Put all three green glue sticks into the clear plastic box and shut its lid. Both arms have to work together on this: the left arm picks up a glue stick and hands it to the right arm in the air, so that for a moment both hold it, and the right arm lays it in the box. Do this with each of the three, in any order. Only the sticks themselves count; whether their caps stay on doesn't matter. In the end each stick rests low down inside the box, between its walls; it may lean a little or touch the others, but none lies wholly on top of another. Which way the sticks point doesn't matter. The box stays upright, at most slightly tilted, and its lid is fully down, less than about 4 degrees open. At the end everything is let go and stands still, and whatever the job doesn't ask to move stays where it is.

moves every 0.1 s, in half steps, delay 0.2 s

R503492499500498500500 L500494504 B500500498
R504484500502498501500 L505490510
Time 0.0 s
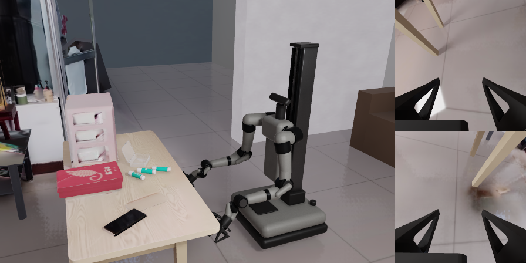C520 R469795770426566488466480592089e582741800 L519793635437566459465523591090e624741689

R514452491506488500500 L506462530503504499500
R525428484509482499500 L511444549505508498500
R531406482509476499500 L512428564507510498500
R532402482511476498500 L515424568507510498500e527512514
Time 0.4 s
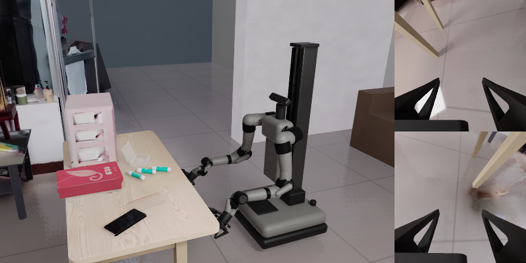C520 R470788768427567485462478590089e582740803 L519786638436566461466522592090e626741689

R534398483513474499500 L515422572507510498500e518510515
R534398479513474499500 L515422572507510498500
R529390481513474501500 L510420575507512498500
R529390479511474500500 L509416572507510498500
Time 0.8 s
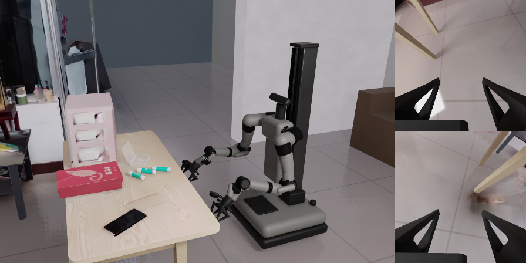C520 R478768763432570478446473580089e581736813 L521769651434567467472519594090e630742690

R531392480513474499500 L509416572507510498500
R531392480513474499500 L504406568506510502500
R529388479513474501460 L503406570507512503480
R527388480512474502460 L505408570508512501480
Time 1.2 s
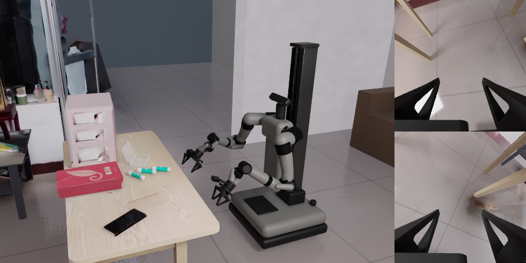C520 R484747758439573471432469566089e573726822 L524752666433570475480515597090e628742690

R530390477511474500470 L504408568506512507491
R519430490509484499490 L505436538503506499500
R517420489508484501500e484388524 L507436539502508501500
R515450493506490500500e496404522 L507458533504504495500
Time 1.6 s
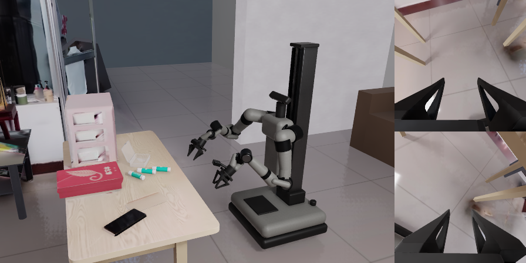C520 R490727754445576466421465551044e565709828 L524735679429569484487510599069e624737690

R511418489507486503500 L507442543506508502500
R507440494506490502500 L508456529504502495500
R511420487506484500500 L505440543504508501500
R509444493506490502500 L508454529502502494500
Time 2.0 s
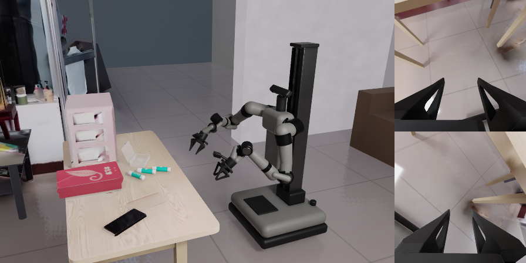C520 R493717751449578464416464541044e563691832 L525726685428569488491509599069e624728691

R508418486507486503500e485374511 L504444540504506500500
R504440489506490502500e489386511 L509454527505500493500
R501410487507486503500 L501442543504508500500
R495436496505492504500 L508456529503502497500
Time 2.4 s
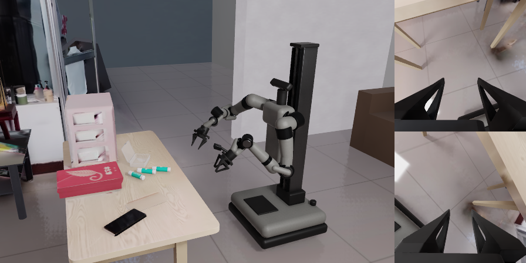C520 R497707748454581462412465531044e561674833 L525717692428569492496507600069e625719694

R497462497501494503500 L509470516503498493500
R504444491504488501500e495402502 L508454524503502497500
R509454493505490498500e496404500 L508456529501502496500
R499406485507486505500 L502442544504506500500
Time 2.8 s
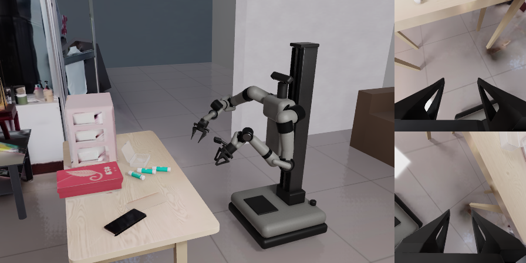C520 R497698746457581461410464524044e560657834 L526709698429570495498505600069e626710697

R498434489505490504500 L509454527503502497500
R505420481506486502500 L506442541504506500500
R504446489504490501500 L512456526501502496500
R507420481506484502500e492398493 L505440543504506500500
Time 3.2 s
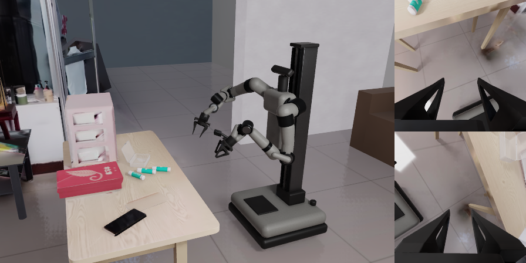C520 R499687744460583461408463515044e558641833 L527701705429570499501503600069e626701699

R504440484504488501500e494410493 L510454523503500497500
R498444489501492503500 L508462524
R497456492501496503500 L508470514501500496500
R503476493 L505482515
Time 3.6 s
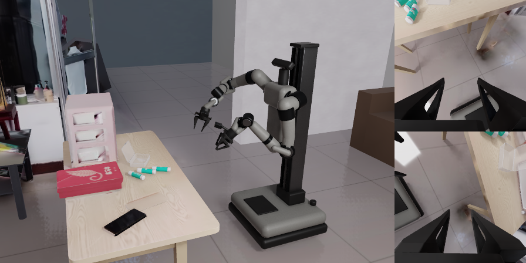C520 R500677741464585461407463506044e557626832 L528692711429571502504501600069e627692702

R502486494 L504492506
R500492496 L503502503
L503504503
L503504503
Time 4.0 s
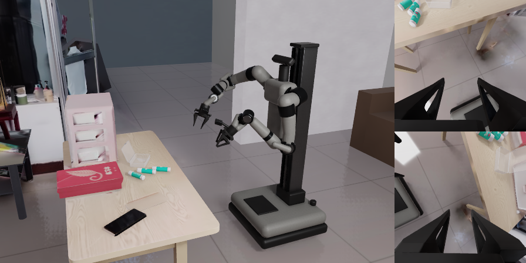C520 R500673741464585462407463504044e557621832 L528688712430571502504501600069e627687703

L503504503
L503504503
hold
hold
hold
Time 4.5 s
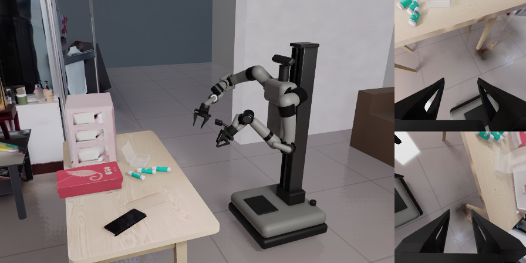C520 R500673741464585461407462504044e557621831 L528689712430571502504501600069e627688703

hold
B505502499
B509504498
B514505498
B517507498
B518507498
B519507498
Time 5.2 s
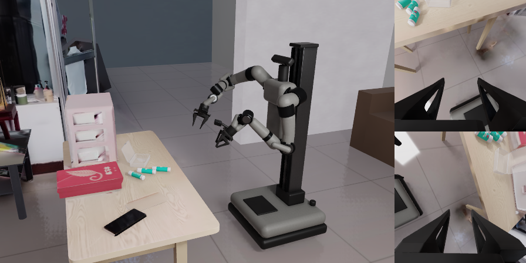C520 R499673739464585461407462504044e556621830 L527689711430572503504501600069e626688702

B519508498
B519508498
B518508498
B518508498
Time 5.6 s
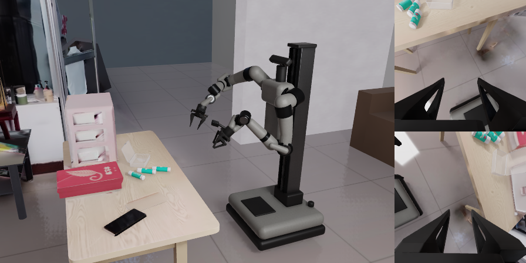C520 R495673737464585461407462505044e552621827 L523689708430572503505501600069e622688699

B518507498
B518507498
B519507498
B519508498
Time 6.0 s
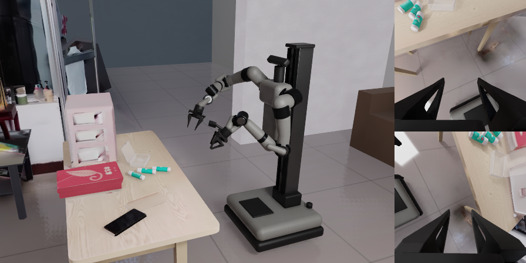C520 R491673734463585462407462505044e549621824 L519689705430572503505501600069e618688696

B519508498
B518508498
B518508498
B518508498
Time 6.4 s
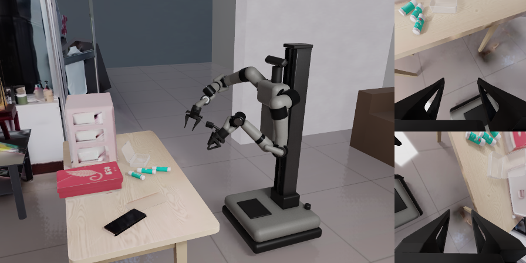C520 R487673731463585462407462505044e545621821 L515689703430572504506501600069e614688693

B518508498
B519508498
B519507498
B519507498
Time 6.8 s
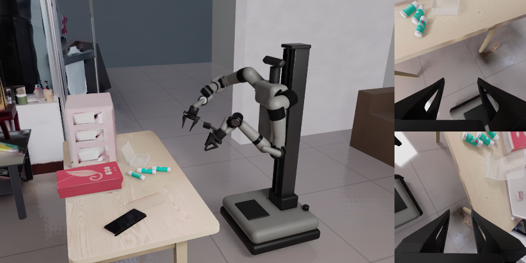C520 R483673728463585462408462506044e542621818 L511689700430572504506501600069e610688689

B518507498
B518508498
B518508498
B518508498
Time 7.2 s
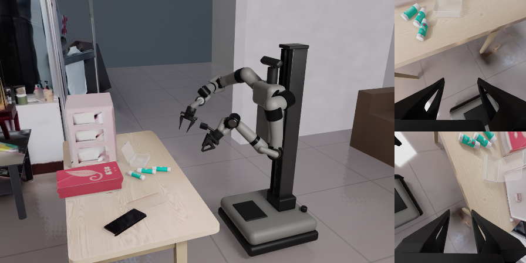C520 R479673726463585462408462506044e538621815 L507689697430572504506501600069e606688686

B518508497
B518508498
B518507498
B519507498
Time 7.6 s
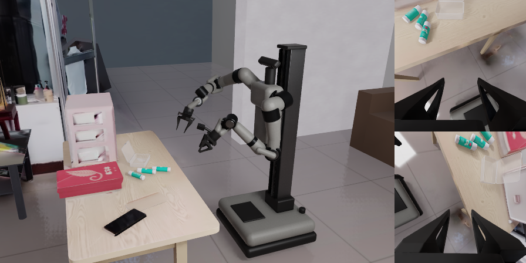C520 R475673723463585462408462507044e535621812 L503689694430572504507501600069e602688683

B519507498
B519508498
B519508498
B518508497
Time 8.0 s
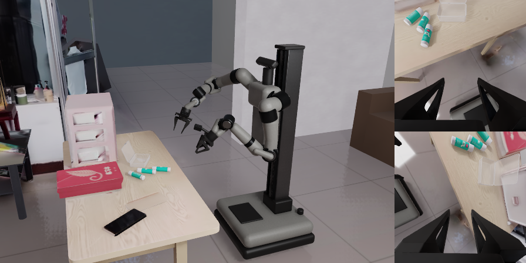C520 R471673720463585462408462507044e531621810 L499689691430572505507501600069e598688680

B518508497
B518508498
B518508498
B518508498
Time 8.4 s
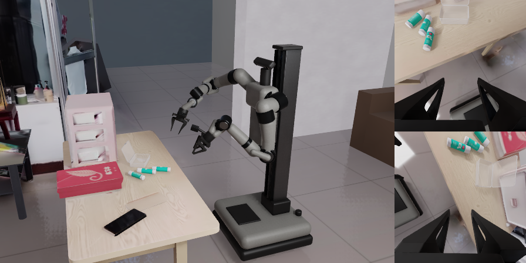C520 R467673718462585463408462508044e528621807 L495689689430572505508501600069e594688676

B518507498
B518507498
B519507498
B519508498
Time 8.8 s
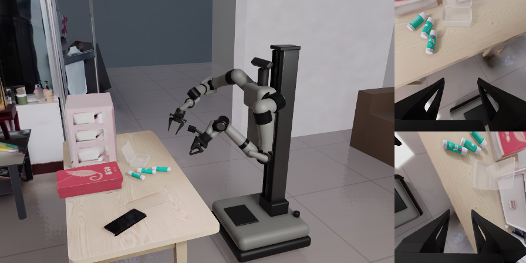C520 R464673715462585463408462508044e524621804 L491689686430572505508501600069e589688673

B519508498
B519508498
B518508498
B518508498
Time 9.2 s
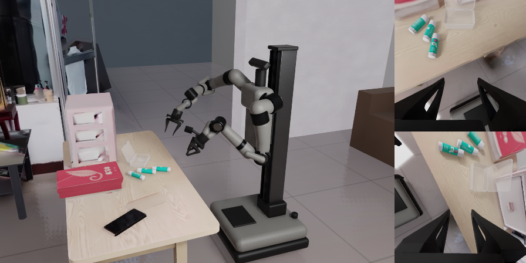C520 R459673712462585463408462508044e521621801 L486689683430572506509501600069e585688670

B518508497
B518507497
B518507498
B518507498
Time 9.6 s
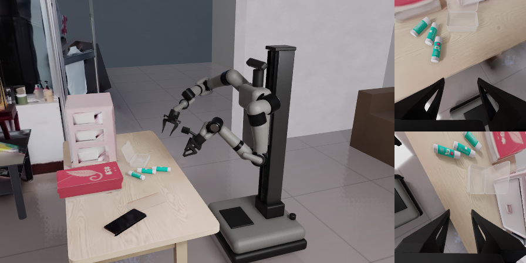C520 R456673710462585463408462509044e517621798 L482689680430572506509501600069e581688667

B518508498
B518508498
B519508498
B519508498
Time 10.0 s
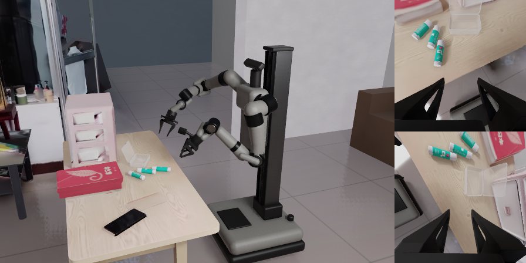C520 R452673707462585463408462509044e513621795 L478689678430572506510501600069e577688664

B519508498
B518508498
B518508498
B518507498
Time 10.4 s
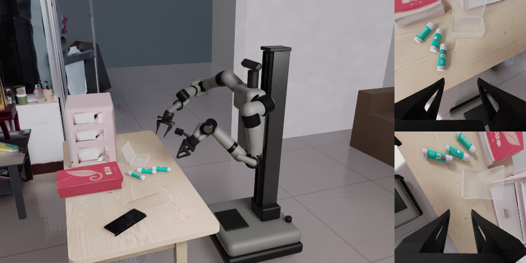C520 R447673705462585463408462510044e510621792 L474689675430572507510501599069e573688660

B518507498
B518507498
B518508498
B519508498
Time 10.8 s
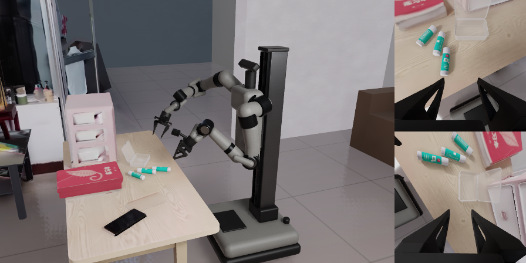C520 R444673702461585464408462510044e506621789 L470689672430572507510501599069e569688657

B519508498
B519508498
B518508498
B518508497
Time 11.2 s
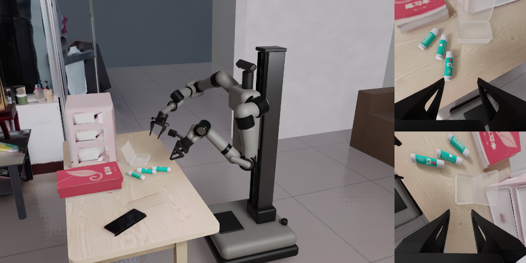C520 R439673700461585464408462510044e503621787 L466689670431572507511501599069e564688654

B518508498
B518507498
B518507498
B518507498
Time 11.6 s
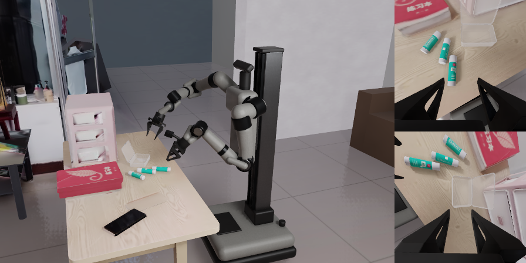C520 R436673697461585464408462511044e499621784 L462689667431572508511501599069e560688651

B518508497
B519508498
B519508498
B519508498
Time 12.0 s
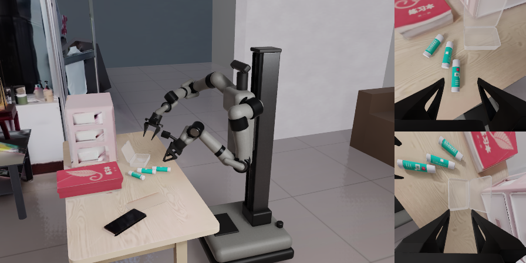C520 R431673695461585464408462511044e495621781 L457689664431572508512501599069e556688648

B518508498
B518508498
B518508497
B514506498
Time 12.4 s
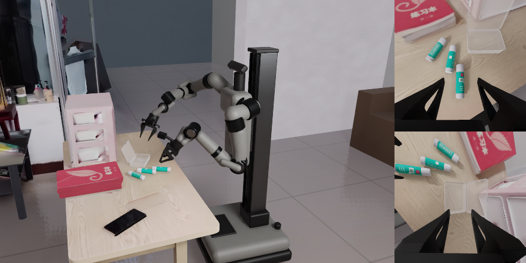C520 R427673692461585464408462512044e492621778 L453689662431572508512501599069e552688645

B509504499
B505502500
hold
hold
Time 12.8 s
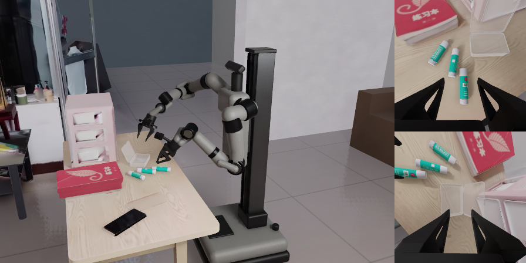C520 R424673690461585464408462512044e489621776 L450689660431572508513501599069e548688643

hold
L504504501500500500472
L508512502500500500472
L517528507502500501484
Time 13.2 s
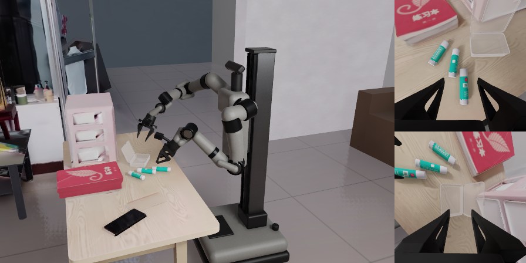C520 R424673690461585464408462512044e489621776 L450689660431572508513501599063e549688643

L526544510
Re500482500 L523548507
Re500480500 L514540502
R497496503 L504536499
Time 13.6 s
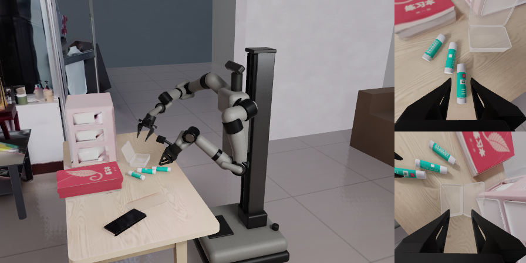C520 R424673690461585464408463512044e488621776 L453695661431572509513499599040e554688641

R493494502 L504542501
L504534499e522504517
L502520499e517504526
L501506502
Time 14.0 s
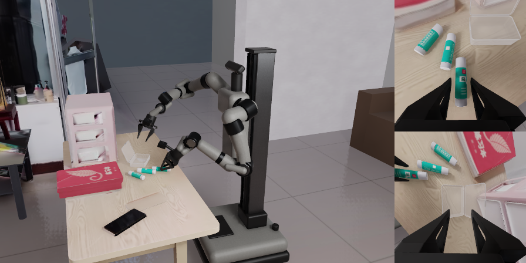C520 R425673689461585464408463511044e488620776 L454703661430571509513500599040e559688640

Re500486500 L501498504
Re500486500 L501498502500500500472
R499496502 L501498502500500500472
R498496501 L500498500500500500484
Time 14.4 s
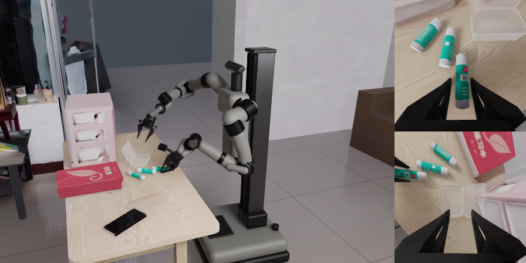C520 R425673689462585464408463511044e488619775 L454705661431572509513500599034e561689642

L501498498500500500488
L501500498500500500488
L500500500500500500488
L500492500
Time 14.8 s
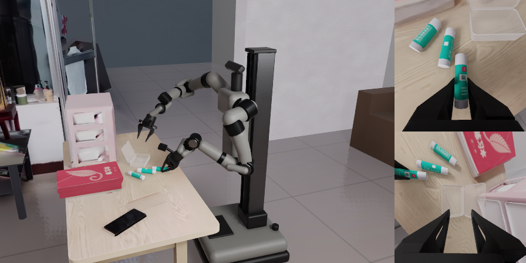C520 R424673689461585464408463511044e488618775 L454705661431572509513500599024e561689642

L501486498
L499464498
L496444499
L482442497501514504490
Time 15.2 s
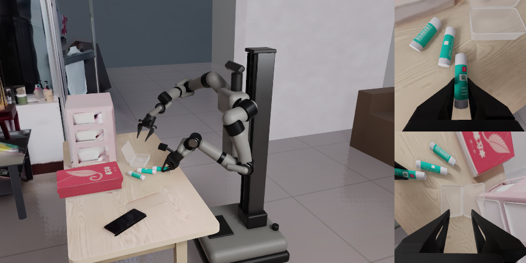C520 R424673689461585464408463512044e488618775 L455704661432573509513500599024e560689642

L472454488501526504490
L470472475498532501490
Re501484498 L471478483500540500490
Re501482498 L467482478498540499490
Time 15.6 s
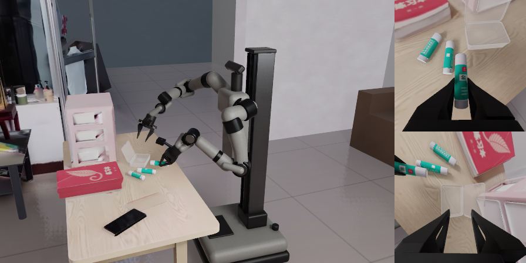C520 R424673689461585464408463512044e488618775 L452695661433572518524498597024e553686633

R498494501 L465482475498540499490
R498494501 L465480475498540501490
L465478471498538501490
L466478474498538499490e466392417
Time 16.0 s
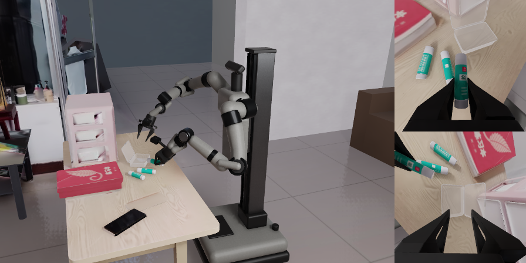C520 R424673690461585464408463512044e488616775 L446693659442572538551496586024e546673614

L467478478500540500490e465394434
R503504488500492500500 L467476472499538502490
R502512478499486502500 L463476469497536503490
R501522461500474506500 L467478476499538502490
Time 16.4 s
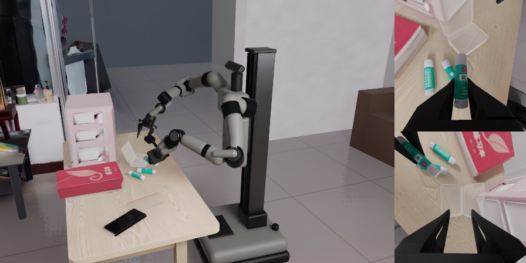C520 R424673689461585463408462511044e488616775 L440690656456572554573494568024e540656600

R504528443500466508500 L465474477499540502490
R510532436498464508500 L469476478499532502490
R506524442498468508500 L474476490501522502490
R506518458499476504500 L484482499501516502490
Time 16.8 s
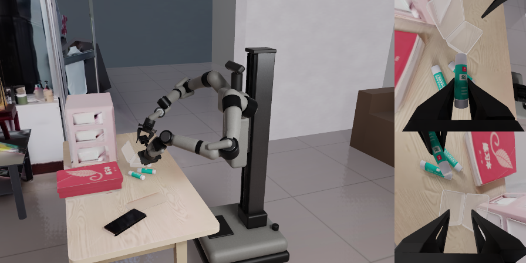C520 R424678682464583457410457494044e487618773 L435689650473572563588493546024e534645597

R506518466499480502500 L489488501499508502490
R504516470499482504500 L494492500
R506518473499484502500 L495492503
R509516477500486500500 L496492501
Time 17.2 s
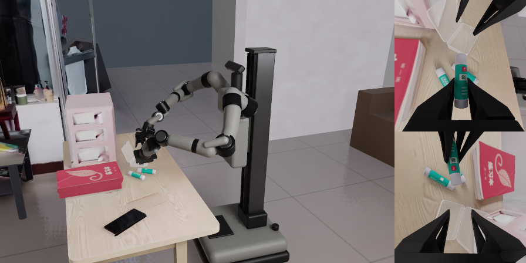C520 R424680674468580450414453480044e485621770 L433687649478572566592493538025e530643598

R506512481501490502500 L496492501
R505510483501490502500 L496492501
R506508487500494500500 L498494501
R503506488500494500500
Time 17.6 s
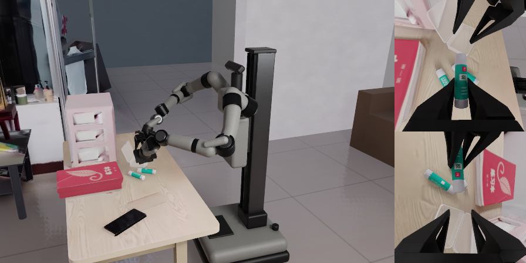C520 R424683670470580448417451473044e484622769 L432686649478572566592493538025e530643598

R504508487500492500500
R504510485500492500500
R505508489
R506506493
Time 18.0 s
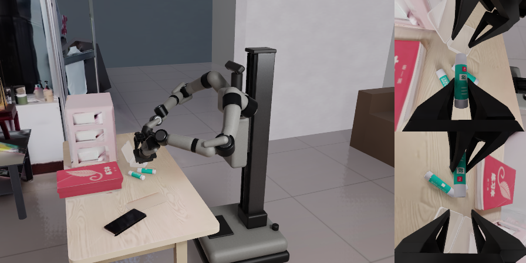C520 R424684668472579446419450469044e484623768 L432686649478572566592493538025e530642598

R506504495
R505504497
R504502499
hold
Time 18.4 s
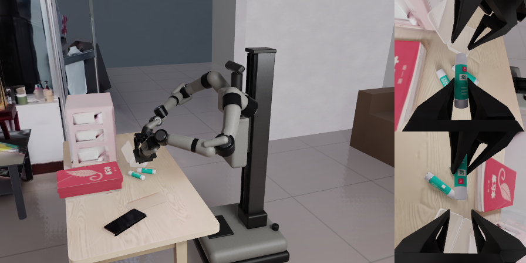C520 R425684667472579446419450469044e483624767 L432686649478572566592493538025e530642598

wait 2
R502498494
R503500488
R510500472
R511500462
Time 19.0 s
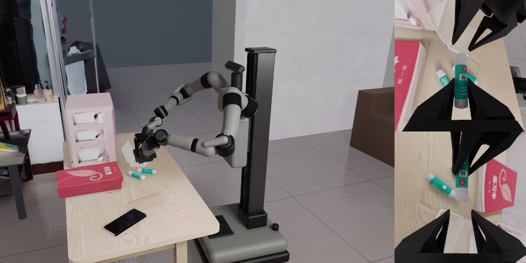C520 R425685666473579445419450468044e483624767 L432686649478572566592493538025e530642598

R513498456
R510496457501502502500
R503494474
R501492484
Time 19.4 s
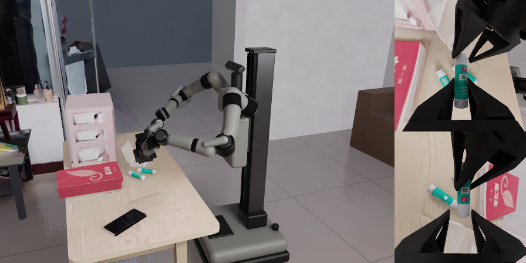C520 R428686659474580446419451468044e481627763 L432686649478572566592493538025e530642598

R495494496
R496496501
R496496501499502502467
R496496501499502502467
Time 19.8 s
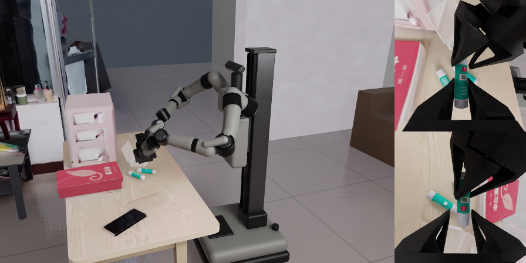C520 R430686656474580446419451467044e480628760 L432686649478572566592493538025e530642598

R498496501500502500480
R499496502500502500488
R498498501500502500488
R498500501500502500488
